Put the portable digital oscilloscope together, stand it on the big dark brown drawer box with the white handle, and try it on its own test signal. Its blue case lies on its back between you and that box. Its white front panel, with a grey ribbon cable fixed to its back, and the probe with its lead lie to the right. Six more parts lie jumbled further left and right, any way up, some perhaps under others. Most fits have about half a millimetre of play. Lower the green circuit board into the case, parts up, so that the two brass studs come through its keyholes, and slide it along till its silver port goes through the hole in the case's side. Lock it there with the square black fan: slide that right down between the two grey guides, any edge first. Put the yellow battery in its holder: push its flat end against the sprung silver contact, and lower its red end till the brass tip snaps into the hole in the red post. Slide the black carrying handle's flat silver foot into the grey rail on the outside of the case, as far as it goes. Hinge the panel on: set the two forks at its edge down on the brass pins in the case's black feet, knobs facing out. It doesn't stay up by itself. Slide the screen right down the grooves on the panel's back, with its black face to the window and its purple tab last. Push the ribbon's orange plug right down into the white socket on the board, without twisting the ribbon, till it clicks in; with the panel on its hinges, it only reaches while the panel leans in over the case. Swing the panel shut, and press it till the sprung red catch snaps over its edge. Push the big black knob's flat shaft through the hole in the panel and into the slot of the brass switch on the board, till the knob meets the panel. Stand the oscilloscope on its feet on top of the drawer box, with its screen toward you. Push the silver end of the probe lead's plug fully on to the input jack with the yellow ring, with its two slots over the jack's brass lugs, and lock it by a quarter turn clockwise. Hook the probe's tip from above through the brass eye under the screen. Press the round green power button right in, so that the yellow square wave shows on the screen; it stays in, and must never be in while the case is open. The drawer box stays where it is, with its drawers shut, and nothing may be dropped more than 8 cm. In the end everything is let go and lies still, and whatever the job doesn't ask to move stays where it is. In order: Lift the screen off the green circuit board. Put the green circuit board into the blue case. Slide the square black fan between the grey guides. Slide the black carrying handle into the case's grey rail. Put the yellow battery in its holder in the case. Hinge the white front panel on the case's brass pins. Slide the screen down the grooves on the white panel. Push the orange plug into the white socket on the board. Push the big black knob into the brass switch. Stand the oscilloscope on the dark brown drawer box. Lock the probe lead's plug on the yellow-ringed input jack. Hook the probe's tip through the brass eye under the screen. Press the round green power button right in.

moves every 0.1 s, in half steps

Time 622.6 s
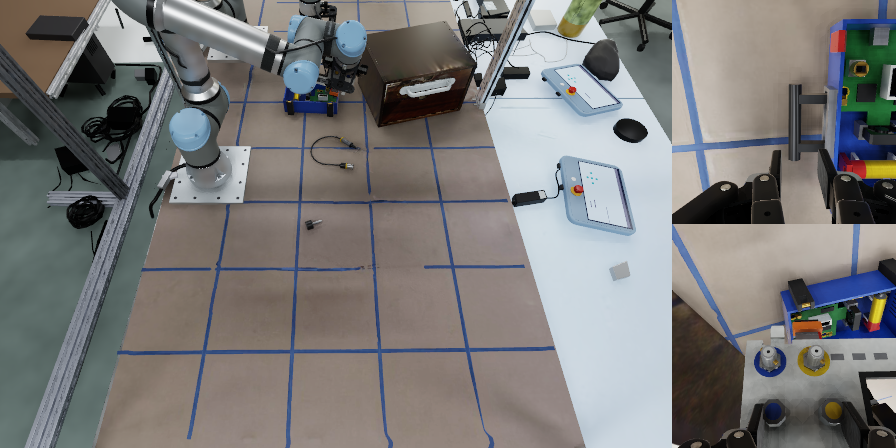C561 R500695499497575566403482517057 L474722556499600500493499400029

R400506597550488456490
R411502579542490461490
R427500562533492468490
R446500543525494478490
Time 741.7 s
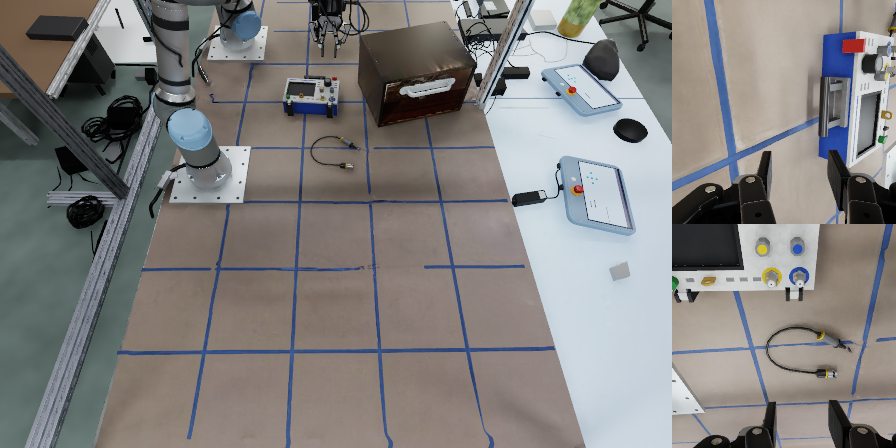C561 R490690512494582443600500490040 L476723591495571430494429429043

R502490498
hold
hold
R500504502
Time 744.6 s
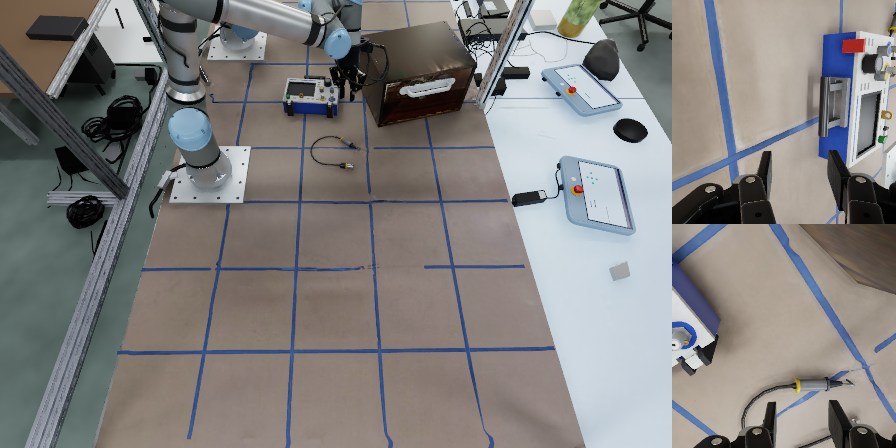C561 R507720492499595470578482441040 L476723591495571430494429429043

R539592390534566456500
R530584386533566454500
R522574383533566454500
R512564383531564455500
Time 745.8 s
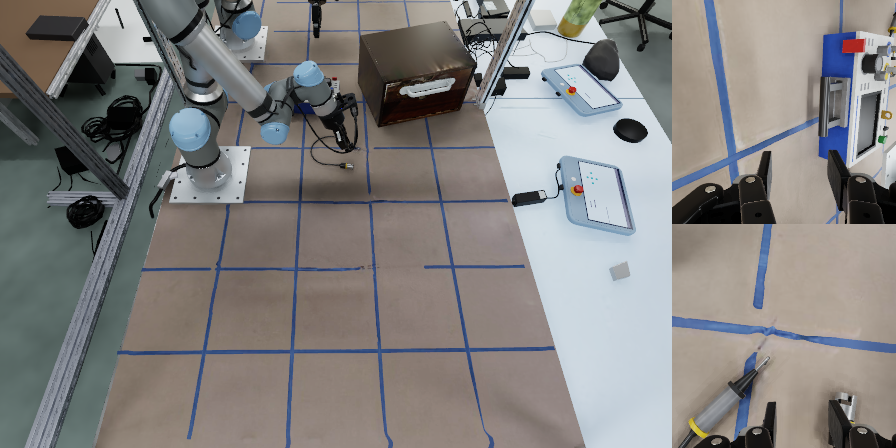C561 R506739454540591493506490401040 L476723591495571430494429429043

R456482438517538465500
R457480448515532469500
R461478458512528472500
R466480465510522476500
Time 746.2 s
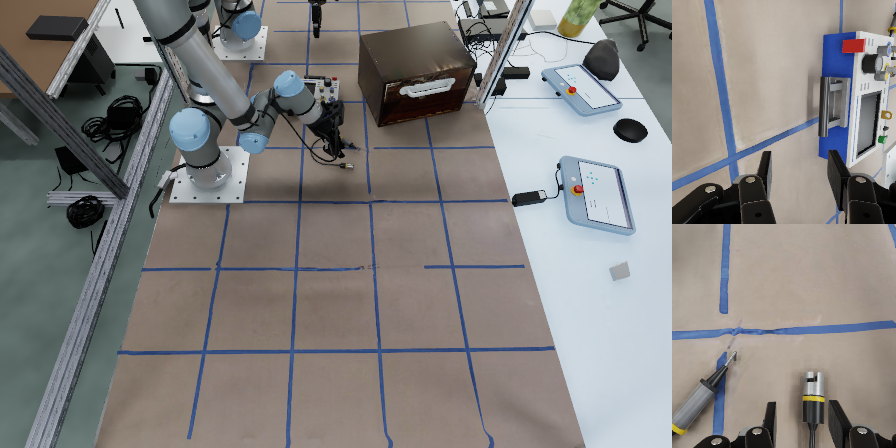C561 R501737448551586492491496400040 L476723591495571430494429429043

R472482474507518481500
R481484481506512487500
R488488488503508491500
R493492493501504494500
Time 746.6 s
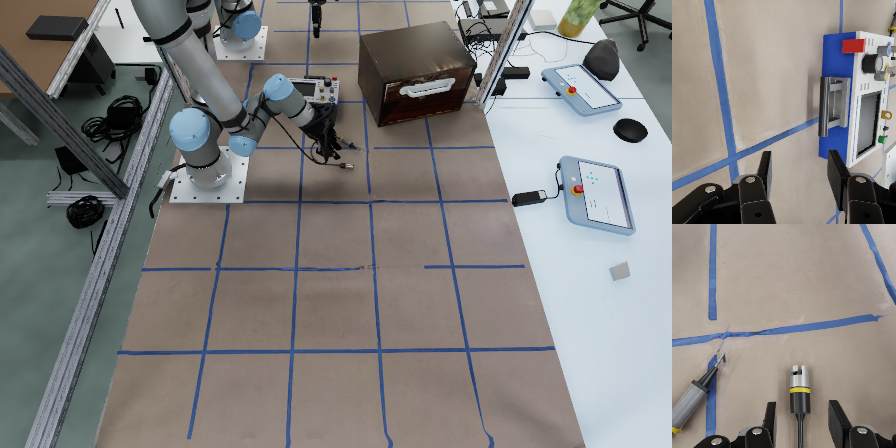C561 R498736446556583492485500401040 L476723591495571430494429429043

R497494496
R500496498
hold
hold
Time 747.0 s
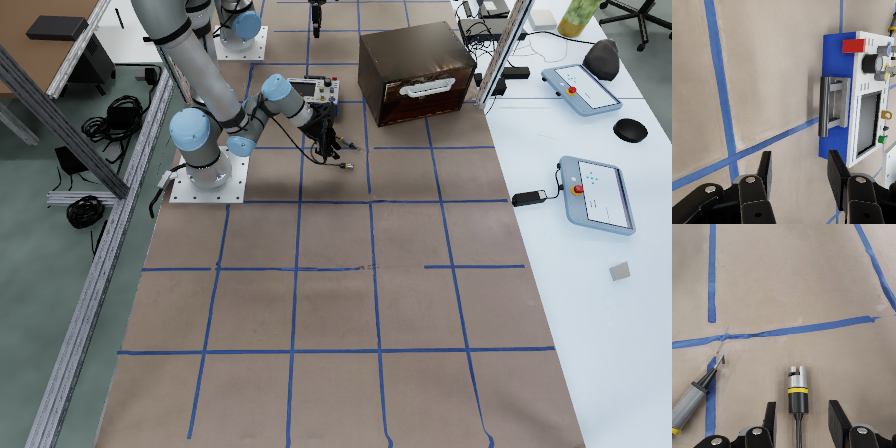C561 R498735445557582491485500401040 L476723591495571430494429429043

hold
hold
L500506490500500500488
L499510478500500500488
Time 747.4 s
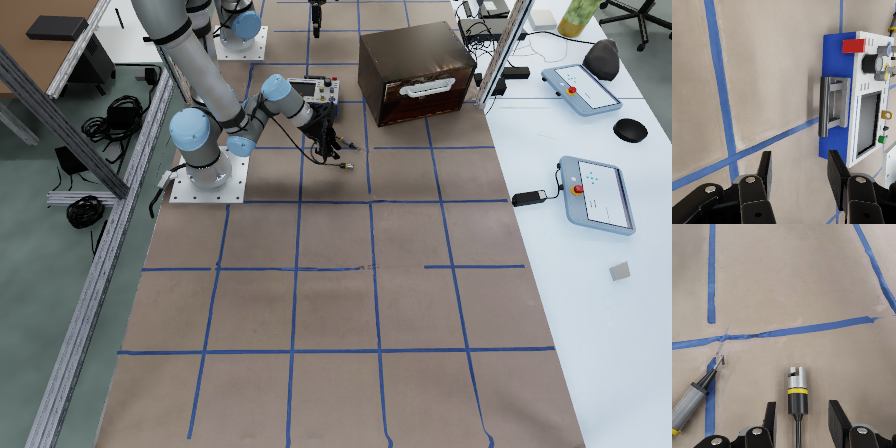C561 R498735445557582491485500401040 L476723591495571430494429429043

L499516468500500500488
L496520460
L495522456
L496520462
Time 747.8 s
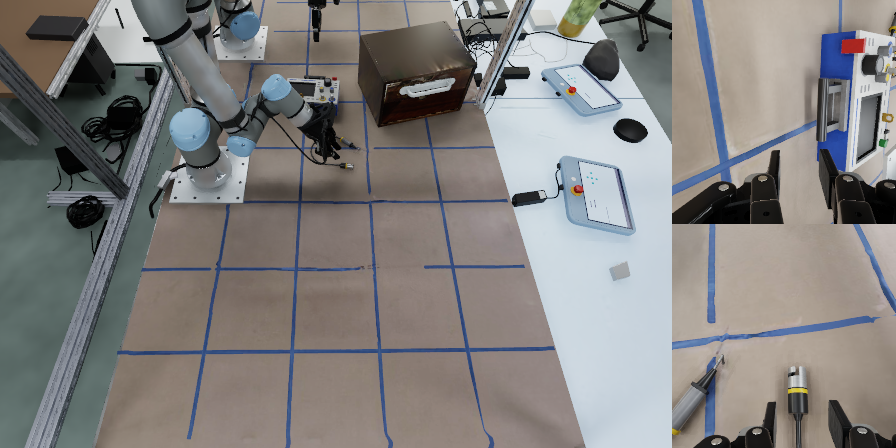C561 R498735445557582491485500401040 L476725587495571430494429429031

L496520460
L496520460
L497520458
L497520456
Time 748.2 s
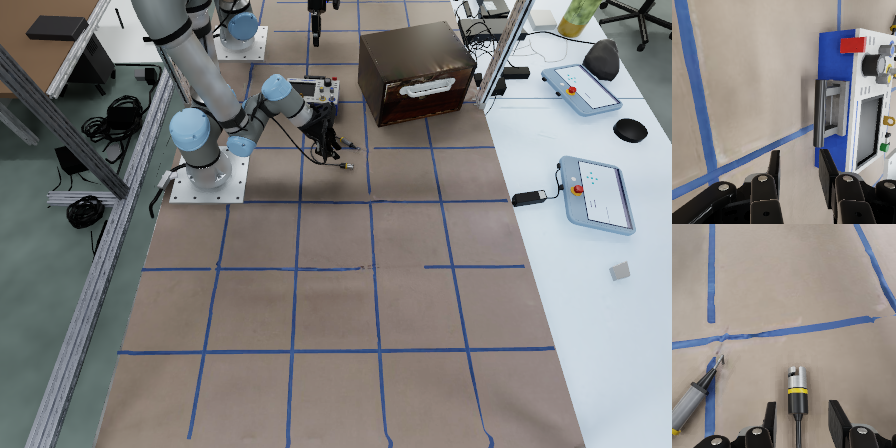C561 R498735445557582491485500401040 L476727582495571430494429429031

L497522454
L496520460
L496520460
L496520460498502500500
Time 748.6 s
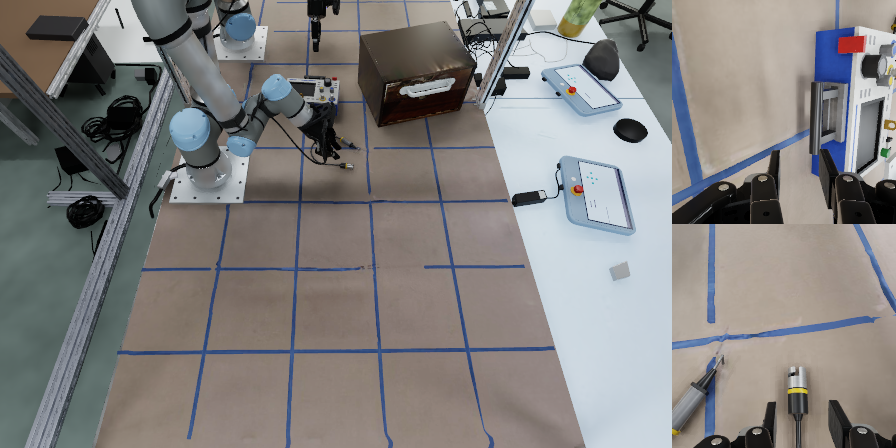C561 R498735445557582491485500401040 L475730577495571430494429429031

L495520458
L495522456
L495522454
L496520460
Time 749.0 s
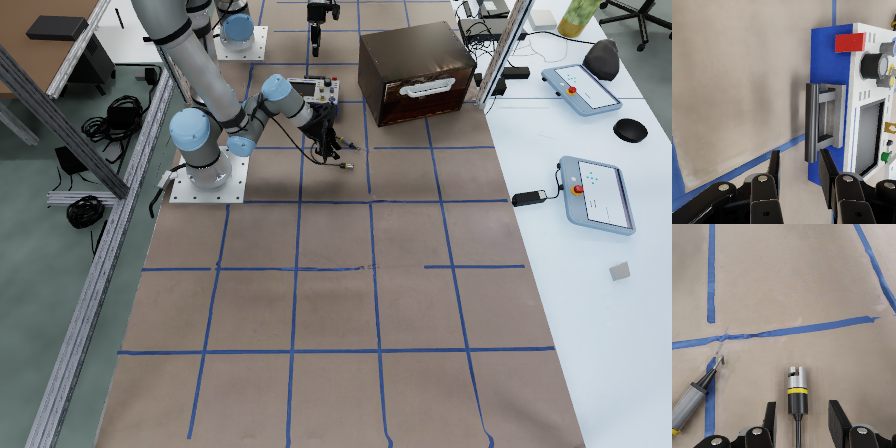C561 R498735445557582491485500401040 L475732572494570429494429430031

L496520460
L496520460
L495520458
L495520456
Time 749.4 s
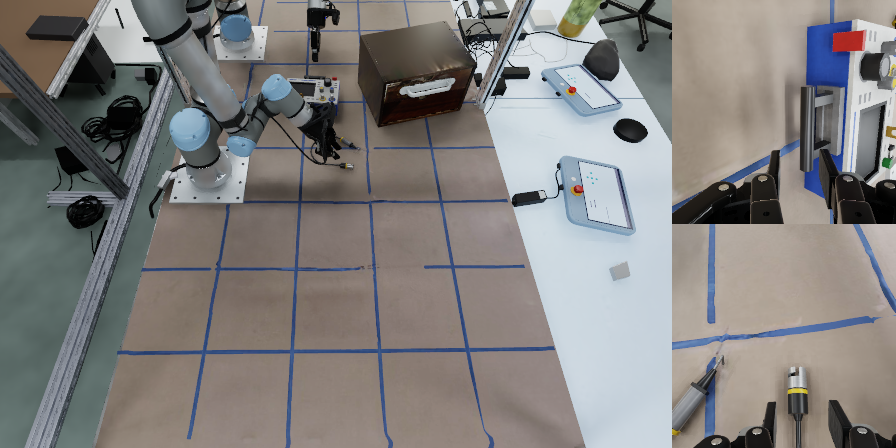C561 R498735445557582491485500401040 L475735567494570429494429430031

L495522454
L496518462
L496520462
L496520464
